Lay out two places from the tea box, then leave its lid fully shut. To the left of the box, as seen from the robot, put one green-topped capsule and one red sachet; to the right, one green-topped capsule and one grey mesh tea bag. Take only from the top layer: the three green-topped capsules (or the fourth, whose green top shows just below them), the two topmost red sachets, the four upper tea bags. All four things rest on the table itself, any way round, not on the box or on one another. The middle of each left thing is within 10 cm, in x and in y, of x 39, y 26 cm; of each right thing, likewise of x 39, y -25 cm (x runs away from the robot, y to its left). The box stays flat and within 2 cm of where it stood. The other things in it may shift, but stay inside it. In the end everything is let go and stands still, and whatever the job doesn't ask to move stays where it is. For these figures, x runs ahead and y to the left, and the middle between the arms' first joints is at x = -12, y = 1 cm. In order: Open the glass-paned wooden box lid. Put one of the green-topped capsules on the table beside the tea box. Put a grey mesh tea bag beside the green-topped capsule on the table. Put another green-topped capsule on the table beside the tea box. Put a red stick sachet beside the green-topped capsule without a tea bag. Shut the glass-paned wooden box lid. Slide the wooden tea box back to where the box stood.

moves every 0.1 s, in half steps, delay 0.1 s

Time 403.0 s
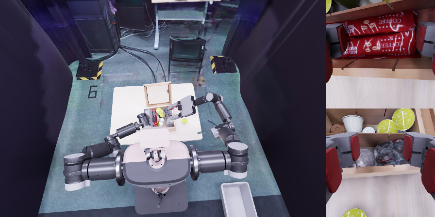C562 R516836418437577509498486599069e604759355 L480856408514594532500533405106e420764336

hold
hold
hold
hold
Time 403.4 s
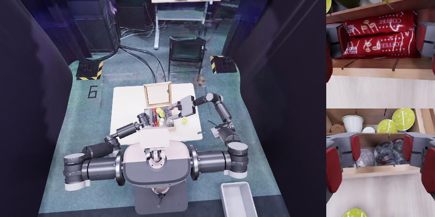C562 R516836418437577509498486599068e604759355 L480856408514594532500533405106e420764336

hold
hold
hold
hold
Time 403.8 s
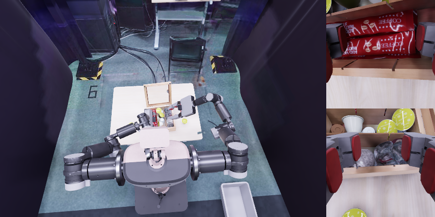C562 R516836418437577509498486599068e604759355 L480856408514594532500533405106e420763336

L500500502
L500500502
L502498504502498500500
L500498504
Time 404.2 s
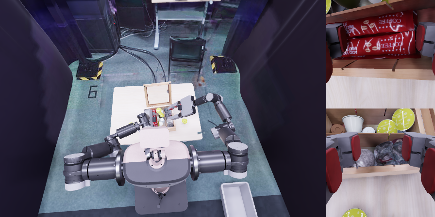C562 R516836418437577509498486599070e604759355 L479856409514594533500533406106e420764335

L500500504
L500500504502500500500e507508488
Le507510488
hold
